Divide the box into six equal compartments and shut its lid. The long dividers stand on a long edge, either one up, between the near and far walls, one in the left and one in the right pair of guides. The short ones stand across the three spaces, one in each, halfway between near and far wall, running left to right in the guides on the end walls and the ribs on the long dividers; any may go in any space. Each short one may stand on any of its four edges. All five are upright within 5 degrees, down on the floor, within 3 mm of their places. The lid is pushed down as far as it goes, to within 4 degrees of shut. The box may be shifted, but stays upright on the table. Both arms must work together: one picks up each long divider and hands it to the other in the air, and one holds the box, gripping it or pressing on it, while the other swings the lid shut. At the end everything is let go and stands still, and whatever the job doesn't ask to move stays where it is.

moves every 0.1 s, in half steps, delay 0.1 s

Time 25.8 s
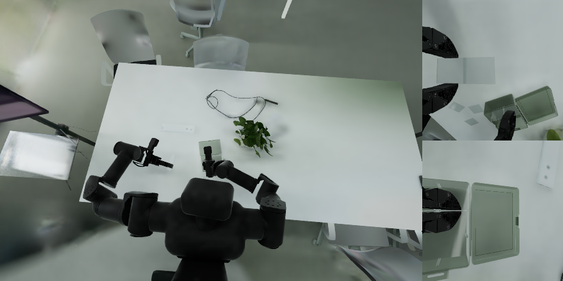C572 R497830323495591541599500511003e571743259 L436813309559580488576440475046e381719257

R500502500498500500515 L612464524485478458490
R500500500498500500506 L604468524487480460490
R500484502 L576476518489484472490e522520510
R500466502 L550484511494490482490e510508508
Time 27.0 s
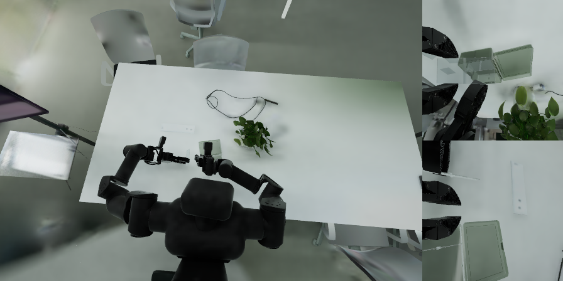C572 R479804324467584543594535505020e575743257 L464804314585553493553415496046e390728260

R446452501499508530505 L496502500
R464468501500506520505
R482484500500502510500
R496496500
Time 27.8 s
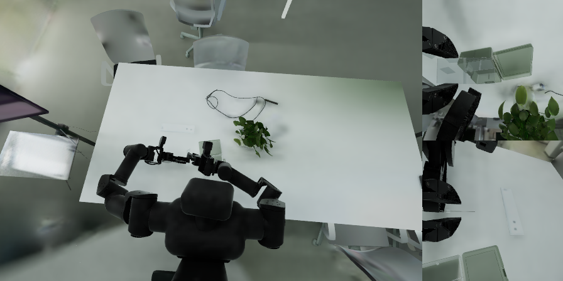C572 R468795324452576545585553500024e573745253 L464804314584553493553415496046e389727261

R492514508
R486528516
R484534520500500498491
R482532518500500498491
R488518510500500500478
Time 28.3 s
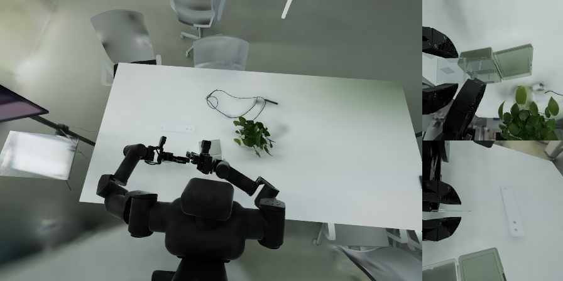C572 R466799327452576544585553500021e570745255 L464804314584553493553415496046e389727261

R498506502500500500482
R502502500500500500491
Re504496510
Re504496510
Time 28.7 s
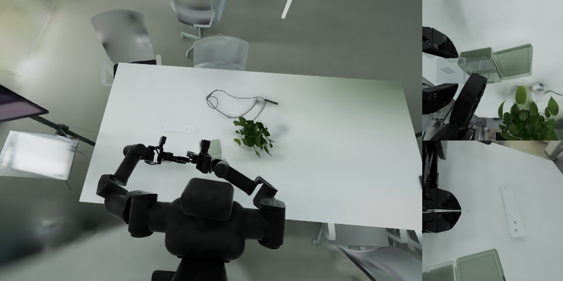C572 R465801328452576544584554500002e568745255 L464804314584553493553415496046e389727261

hold
hold
hold
L498500500500500500519
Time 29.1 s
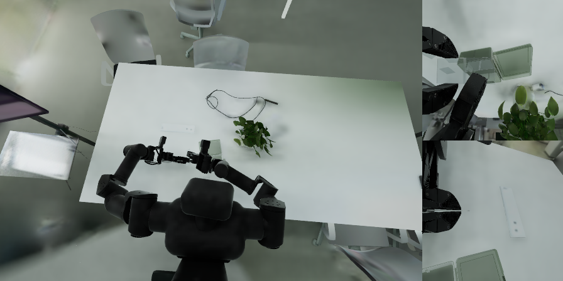C572 R465801328452576544584554500002e569745256 L464804314584553493553415496046e389726261

L498500500500500500519
L486492500500500500515
L476484502500500500506
R524504498498498490499 L472484495498496506500
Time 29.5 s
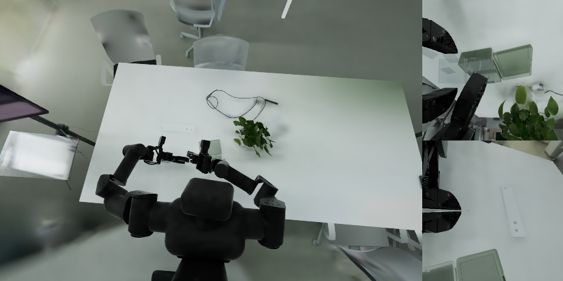C572 R465801328452576544585553500002e570745257 L462803314584553493553415496063e388726260

R548510495498496482499 L474486485498492510500
R582516496497492472499 L495504460494486524500
R608522494495490462499 L519520444491480536500e477492428
R622522498497490458499 L542528419489476540500e484498414
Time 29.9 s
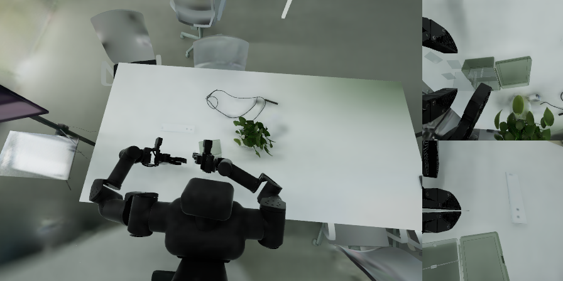C572 R478805326464584540592539502002e575742259 L459803311577564498564424502064e384723253

R624522494497490456499 L548538407487474546500
R614526492497490460499 L558538401485474546500
R600526494497490466499 L566534403487474542500
R568530495498494476499 L566532409487474542500
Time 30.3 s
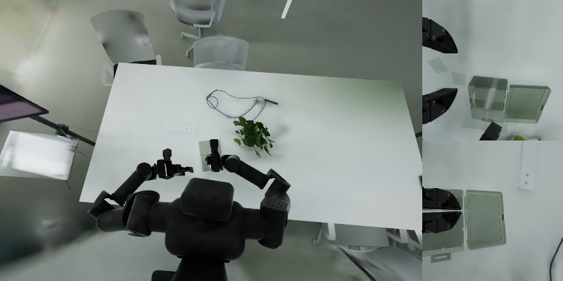C572 R502810325488592536599510509002e583738262 L467811295548588505585452523064e386727236

R542534499498496486499 L566532409487474542500
R518522498498498492499 L568530415489474540500
R508508500 L566532415489474538500
L557536431491480530500
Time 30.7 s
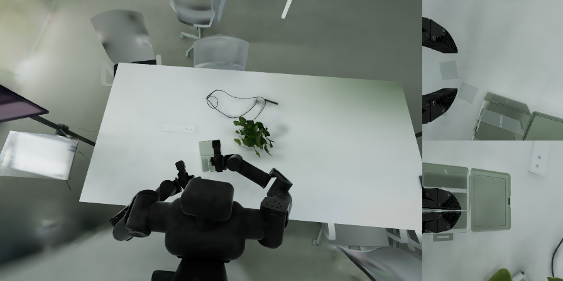C572 R510815324496594535599500511002e584737263 L477819279514599504589486543064e404739223

L545542443490486522500
L519526472494492512500
L510508490
hold
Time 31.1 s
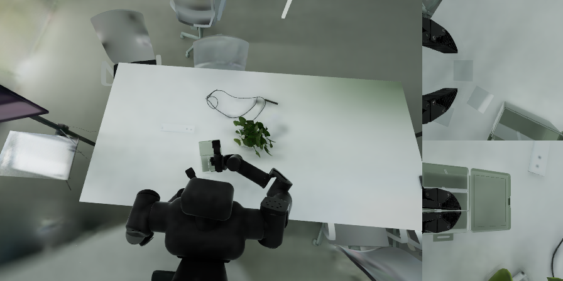C572 R510815324496594535599500511002e584737263 L484825270500600500586500551064e419744217

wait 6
R500502502 L502518498500502500500
R500506502 L502538498
R500510502 L502542496
R500512500 L504538496500504500500
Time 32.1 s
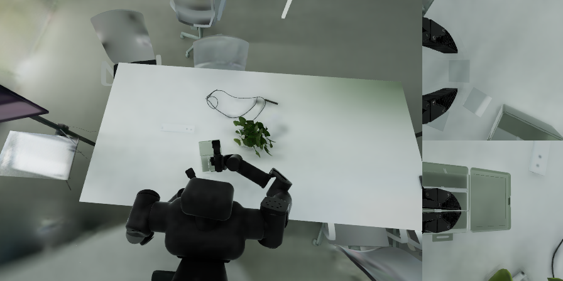C572 R510816324496594535599500511002e584737263 L483830270500600500586500551064e419744218

R500514500 L504534496
R500516500 L502532496
R500514500 L502520498
R498514500 L502512498
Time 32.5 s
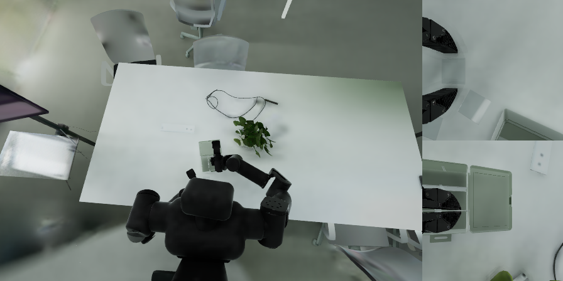C572 R510818324496594535599500511002e583737263 L483837270500600500587500550064e420745219

R498512500 L504508498
R498512500 L504506498e496502512
R500508498504500502499 L504506498e494502514
R500504494506500502499 L500506498
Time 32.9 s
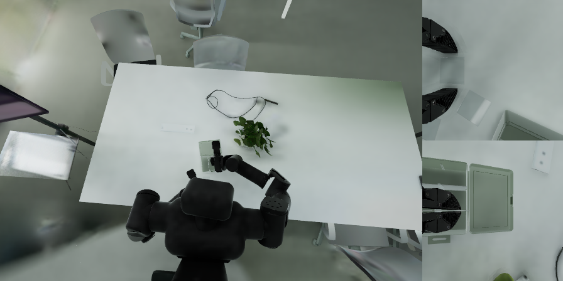C572 R510821325496593535599500511002e583737263 L484839270500600500587500550064e420745220

R502504490506500502499 L500504498
R500502492508500502499
R500502492
R498502492
